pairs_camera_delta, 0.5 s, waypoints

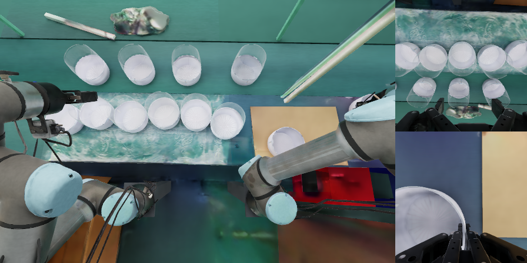R 835 -113 888, 0 23 97, -100 1 0, 7. L -358 -112 521, 0 -26 96, -100 1 0, 88. Camera 910, 0 -23 -97

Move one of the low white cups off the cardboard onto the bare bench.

R: position x=+0 y=+2 z=+7 rotation rx=+0.7 ry=+0.2 rz=+0.2 grip=-7
